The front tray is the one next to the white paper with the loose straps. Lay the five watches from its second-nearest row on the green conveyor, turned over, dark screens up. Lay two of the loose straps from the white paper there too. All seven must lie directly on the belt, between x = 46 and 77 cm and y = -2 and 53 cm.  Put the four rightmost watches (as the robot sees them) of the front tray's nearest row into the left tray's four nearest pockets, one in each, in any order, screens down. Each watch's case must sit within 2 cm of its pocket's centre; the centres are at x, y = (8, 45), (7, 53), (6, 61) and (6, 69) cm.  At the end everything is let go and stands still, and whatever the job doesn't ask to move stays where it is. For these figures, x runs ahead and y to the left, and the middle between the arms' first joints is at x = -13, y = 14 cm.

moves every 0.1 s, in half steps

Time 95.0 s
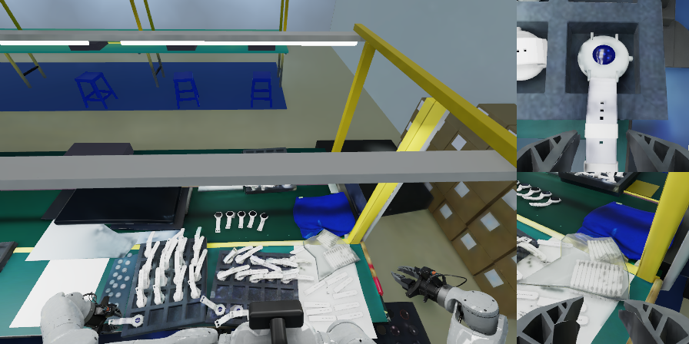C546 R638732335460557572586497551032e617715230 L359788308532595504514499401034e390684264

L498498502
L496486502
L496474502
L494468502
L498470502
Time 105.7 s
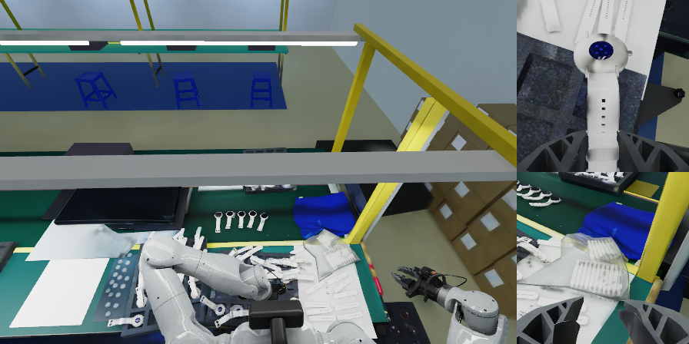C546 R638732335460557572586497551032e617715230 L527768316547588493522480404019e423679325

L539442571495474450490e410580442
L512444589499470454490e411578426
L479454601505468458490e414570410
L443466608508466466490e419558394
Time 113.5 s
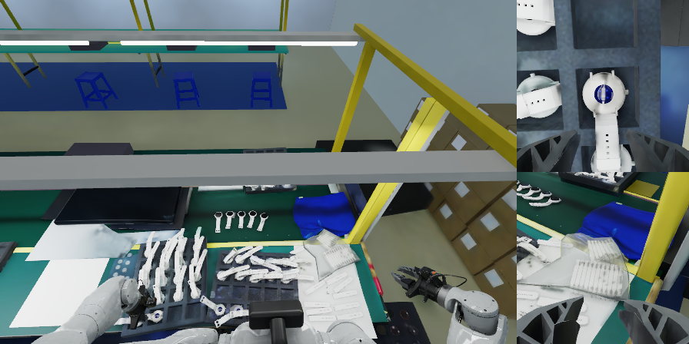C546 R638732335460557572586497551032e617715230 L396778315510599502506502400033e398657257

L785438547518552435500e494522472
L761420521518554443500e494522474
L670436501513540463500e497516482
L572470499507518484500e499508492
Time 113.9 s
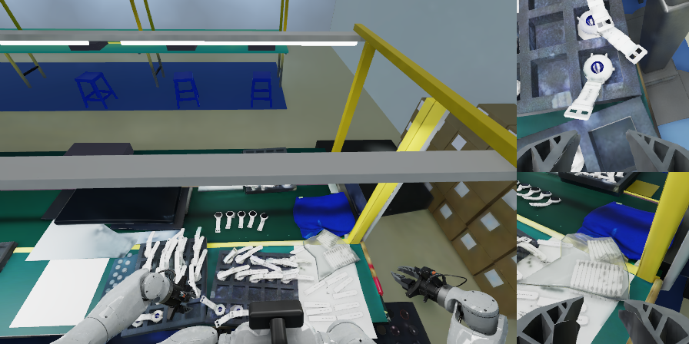C546 R638732335460557572586497551032e617715230 L439766319544590503478514403033e397661253

L514492501
hold
hold
hold
L524514498499494492500e494514506
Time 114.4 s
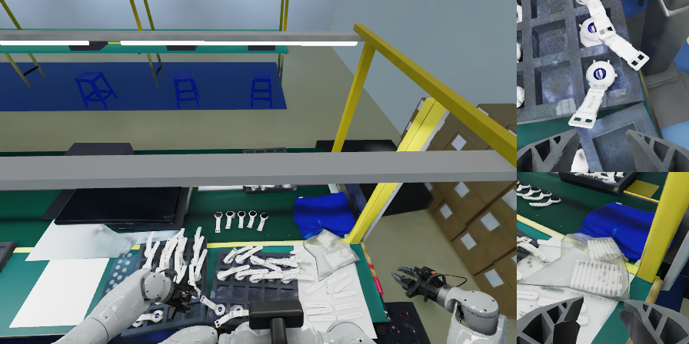C546 R638732335460557572586497551032e617715230 L440765319544590504477515404033e397661253

L583544493494480470500e479546521
L645570484486466447500e468584536
L671580465476458440500e469606544
L655570454471462450500e477600541
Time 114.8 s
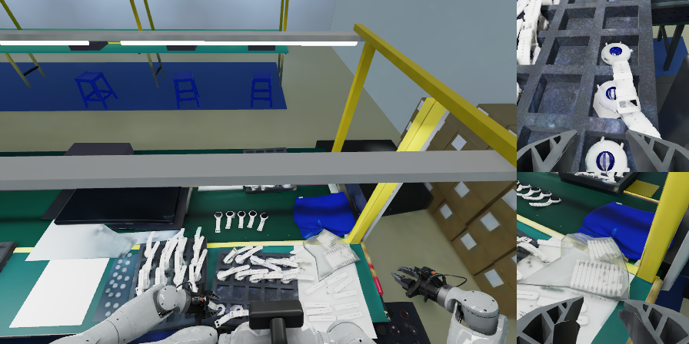C546 R638732335460557572586497551032e617715230 L467778317570570511507509401033e392676259

L605548457476476470500e490570527
L546522475489490487500e497530512
L511504493
hold
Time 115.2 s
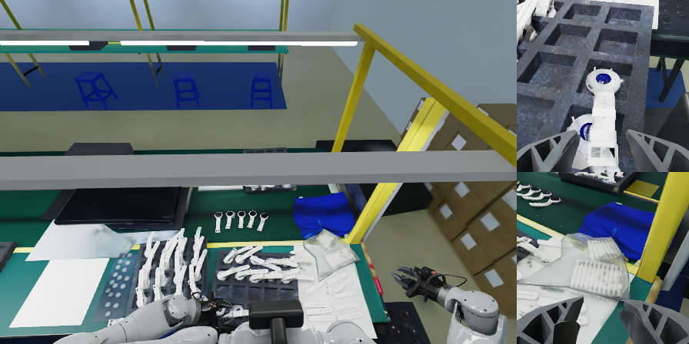C546 R638732335460557572586497551032e617715230 L477782313576564512515500401033e390684262

hold
hold
L508510499
L518518501
L514514501
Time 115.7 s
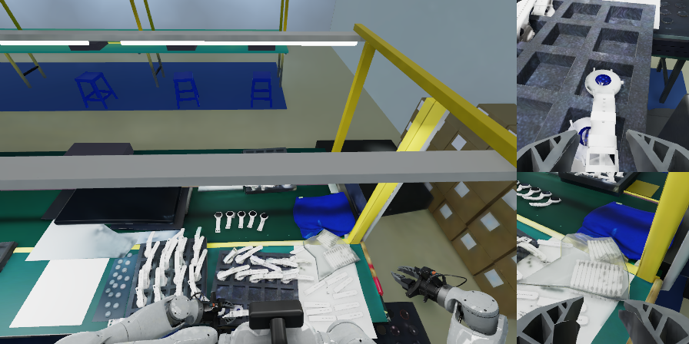C546 R638732335460557572586497551032e617715230 L479783313576564512515500401033e390686263

L512514501500502500500
L516520503
L512514503
L512514501
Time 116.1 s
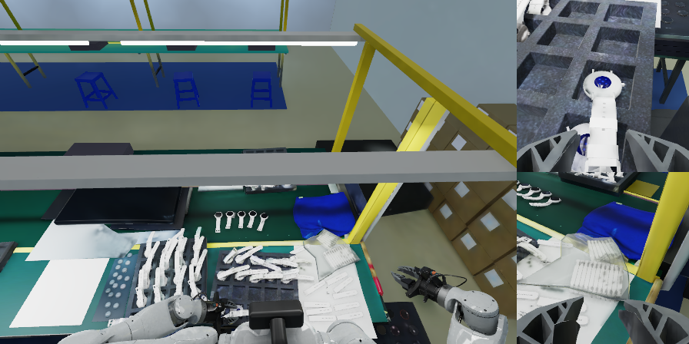C546 R638732335460557572586497551032e617715230 L482786314576564512515501401033e390690265

L516518503498502502500
L514514501
L508508503
L508510505
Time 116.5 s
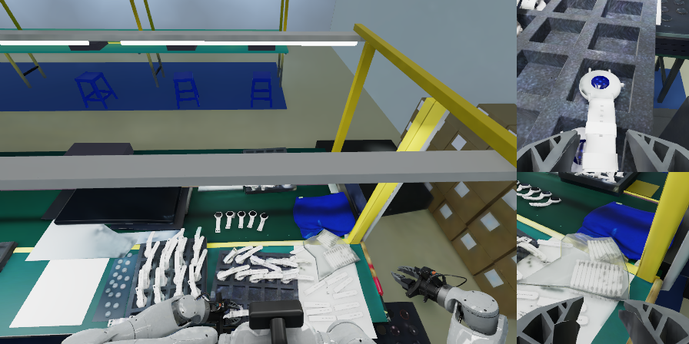C546 R638732335460557572586497551032e617715230 L484788314576564510514499401033e390693266

L508508505
L506506502
L502506500500500500467
L500504500500500500467
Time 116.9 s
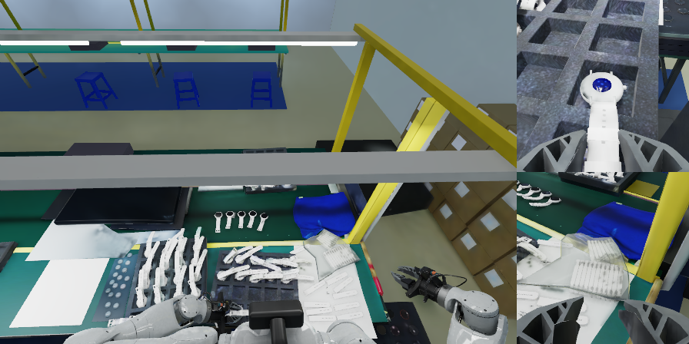C546 R638732335460557572586497551032e617715230 L485789314576564510514500401020e391695267

L498504500500500500479
L498502500500500500482
L498502500500500500482
L500502500500500500482
L500490500
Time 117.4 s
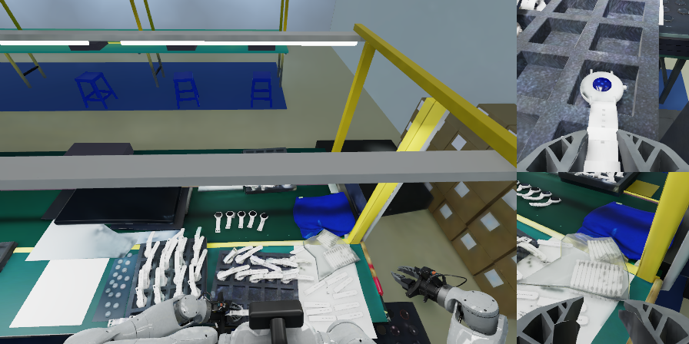C546 R638732335460557572586497551032e617715230 L485789314576564510514500401019e391695267

L500480500
L500470500
L502466502
L502464504
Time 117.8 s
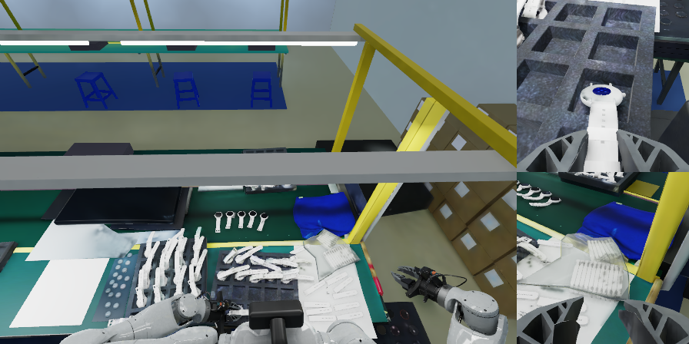C546 R638732335460557572586497551032e617715230 L485785314576564510514499401019e390692265

L502466504
L502466504
L502466502
L502476502
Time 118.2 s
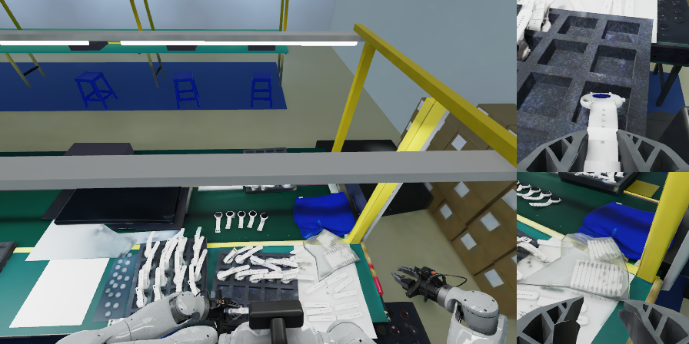C546 R638732335460557572586497551032e617715230 L485779314576564510514499401019e390687264

L502488502
L502494502
L502496502
L502496502
L502496502
L502496502
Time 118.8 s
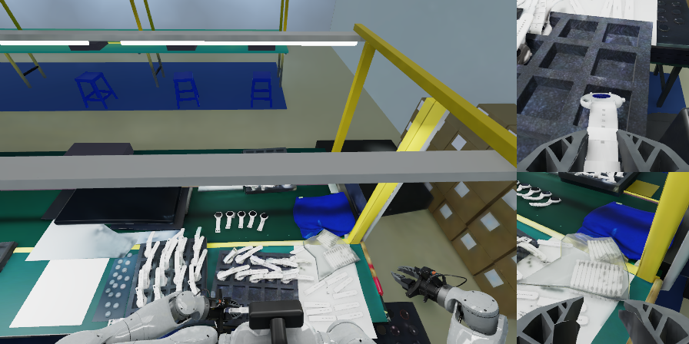C546 R638732335460557572586497551032e617715230 L485778314576564510514500401019e390687263

hold
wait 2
L492498503e500496498
L469490512500502496490e500486494
L436478526502506494490e503472488
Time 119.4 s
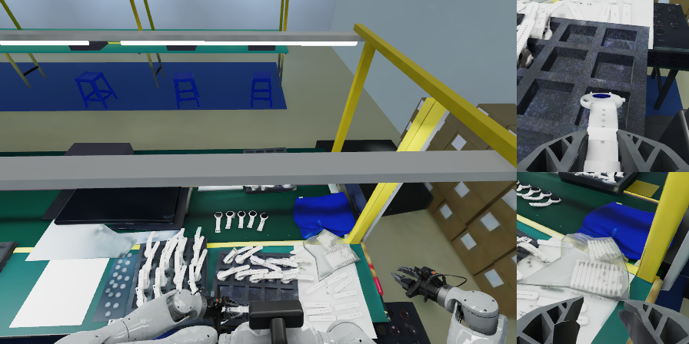C546 R638732335460557572586497551032e617715230 L482776315578562508511499401019e390685262

L401466539506510494490e503462484
L379448546512512495490e505456480
L363436543518516497490e507454478
L359430535522518501490e509456479
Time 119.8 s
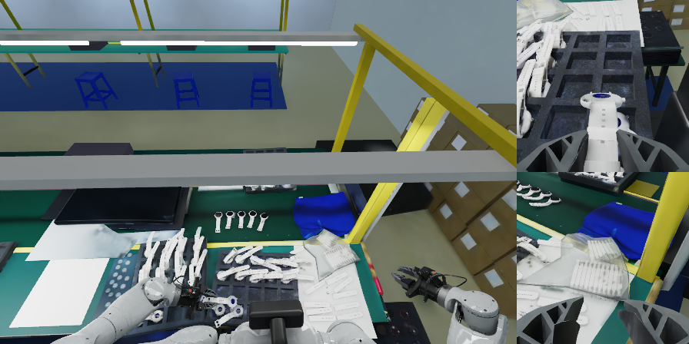C546 R638732335460557572586497551032e617715230 L459764321582557503499507400019e392676259

L370432525524516506490e509460481
L393444515520514507490e509468483
L431466509512508505490e505482490
L469488508506502502490e502494496
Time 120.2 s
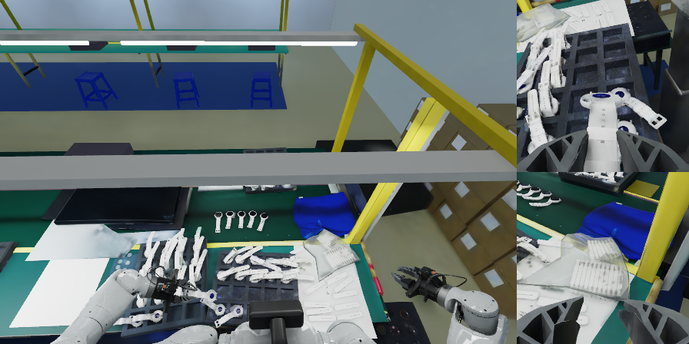C546 R638732335460557572586497551032e617715230 L442754323581559503490518402019e393671256

L492498503
hold
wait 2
L486506501500498502490e500502498
L454520501496490504490e498510496
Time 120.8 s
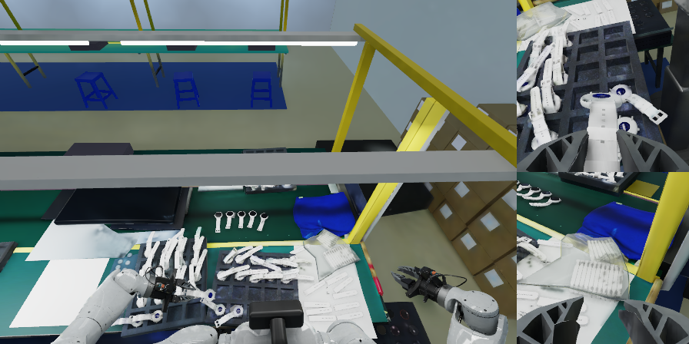C546 R638732335460557572586497551032e617715230 L439755324580560504491518402019e393671256

L416540496490482505490e496522496
L388556491486478505490e494532498
L373564479484476507490e492538499
L372566467483474509490e494536500
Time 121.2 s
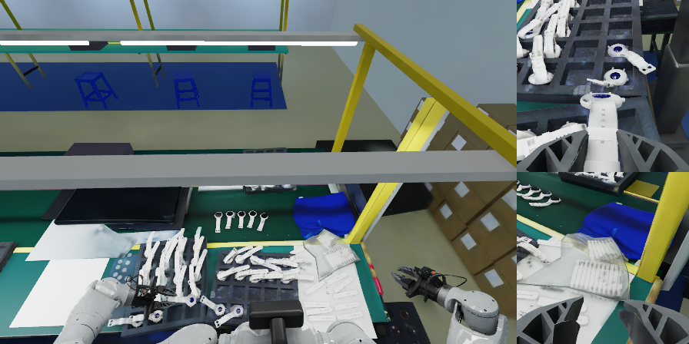C546 R638732335460557572586497551032e617715230 L417765320576564509505508400019e392677255

L386560462483478509490e496532502
L410548462484484507490e496528504
L445530476490490503490e498518504
L479514491496494502490e500506502
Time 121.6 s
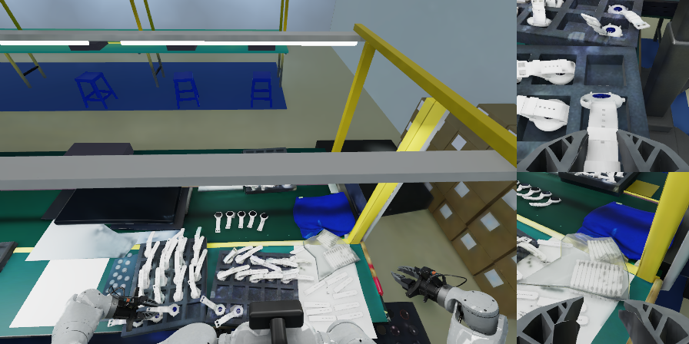C546 R638732335460557572586497551032e617715230 L401773314572568511514500401019e391681255

L496506498
hold
hold
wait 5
L502510500
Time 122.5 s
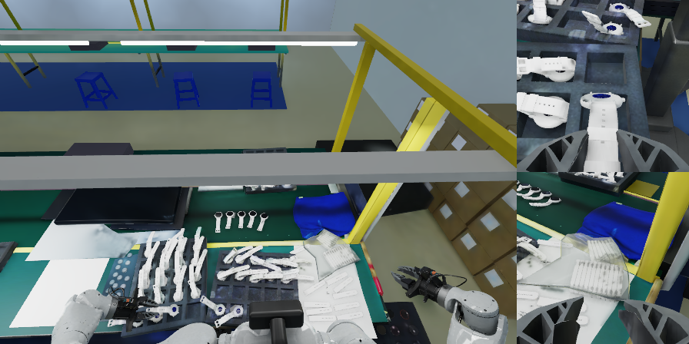C546 R638732335460557572586497551032e617715230 L401774314572568511515500401019e391682256

L502520500
L500524498
L498524498
L498526500500502500490
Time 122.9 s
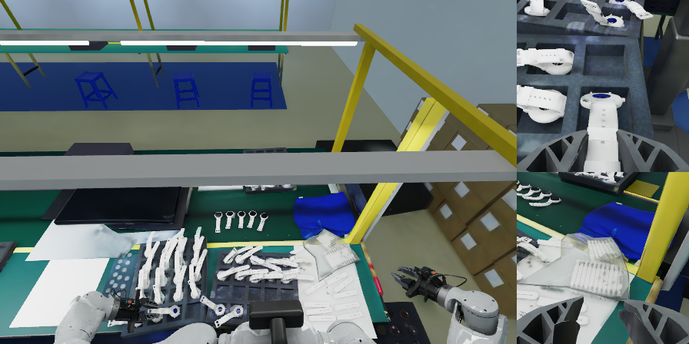C546 R638732335460557572586497551032e617715230 L401778314572568511515500401019e391684258

L500526500
L498524500
L494524498
L492524497
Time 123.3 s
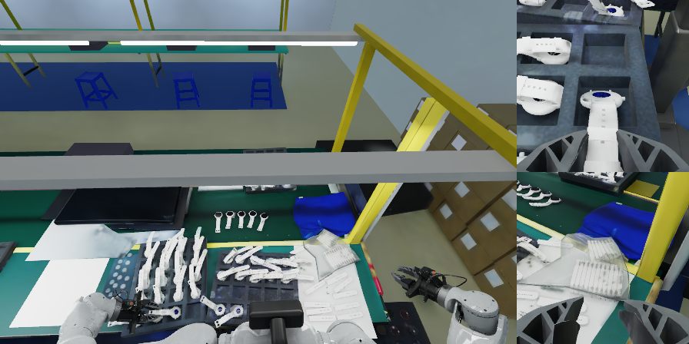C546 R638732335460557572586497551032e617715230 L401783314572568510514500401019e390686260

L490524497
L494514500
L496512500
L498514500
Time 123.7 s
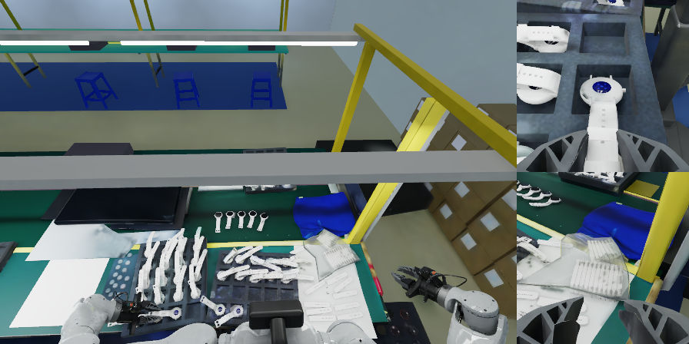C546 R638732335460557572586497551032e617715230 L400786314572568510514500401019e390688262

L498514500
L498510500
L498504502500500500516
L500502500500500500516
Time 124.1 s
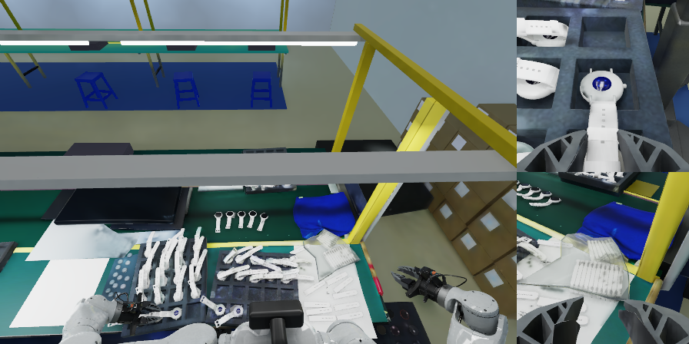C546 R638732335460557572586497551032e617715230 L399788314572568510514500401026e390690263

L500500500500500500514
hold
hold
hold
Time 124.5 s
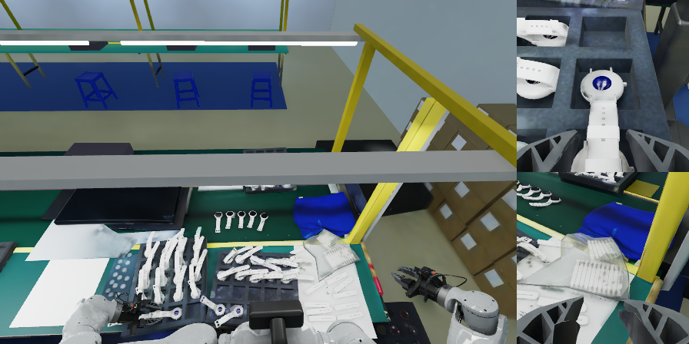C546 R638732335460557572586497551032e617715230 L399788314572568510514500401034e390689263

hold
L496488500
L494478500
L490472503
L492470503
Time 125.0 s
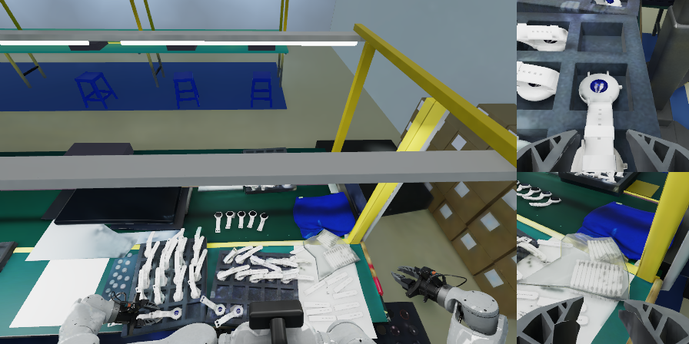C546 R638732335460557572586497551032e617715230 L398784313572568509514499401034e390688262

L492470503
L492470505
L496482506
L500492506
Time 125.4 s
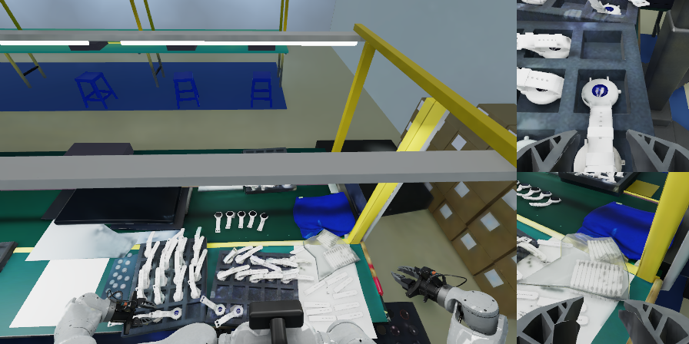C546 R638732335460557572586497551032e617715230 L397780313572568509514499401034e390686260

L502496504
L500496504
L498498504
L500498504
L500498504
hold
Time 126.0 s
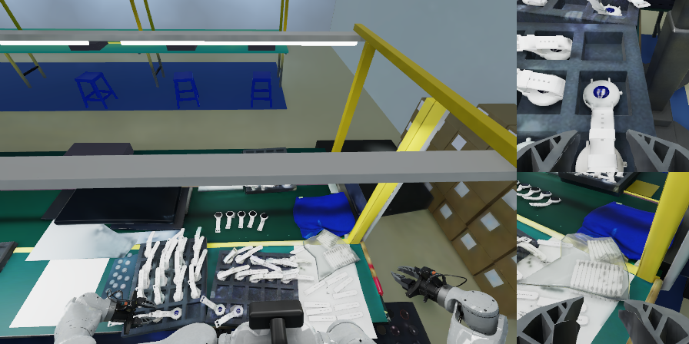C546 R638732335460557572586497551032e617715230 L397780313572568510514500401034e390686260

hold
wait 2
L504498498e500496494
L515494493e501490484
L531494480498496498500e504484468
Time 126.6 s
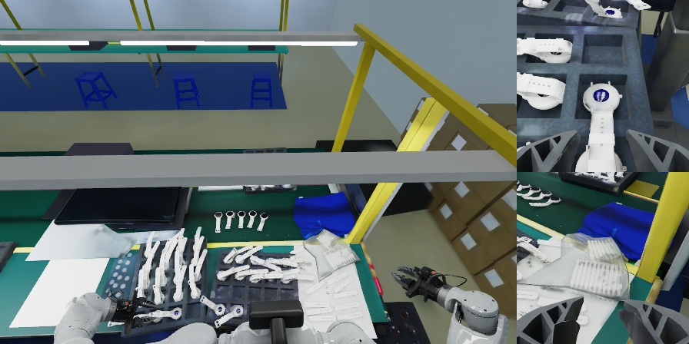C546 R638732335460557572586497551032e617715230 L399779313572568511515500401034e391685258

L550492473498494496500e507482452
L572494467498492494500e512484439
L596494470501490490500e517494427
L618494474505490484500e521506419
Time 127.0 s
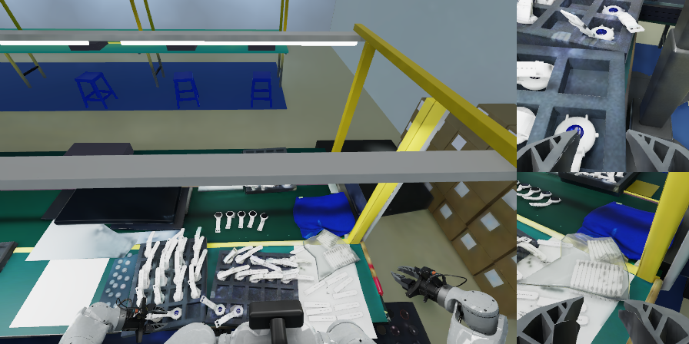C546 R638732335460557572586497551032e617715230 L413778307574565516522499402034e394683245

L635492485509490481500e525522420
L647486496511490479500e529534424
L648478510513492479500e530542434
L635472517515494479500e528544448
